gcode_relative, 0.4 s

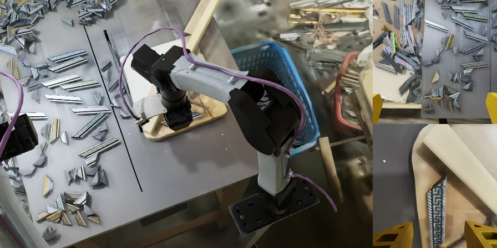R 292 -94 63, 0 0 -100, 100 -5 0, 43. L 272 267 318, 49 -2 -87, -3 -100 1, 93. Camera -148 68 1123, 35 -16 -92, -40 -91 0

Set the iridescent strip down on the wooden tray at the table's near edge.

T1 G91 G1 X0.4 Y0.3 Z-0.3 A0.0 B0.0 C0.0 S43.7
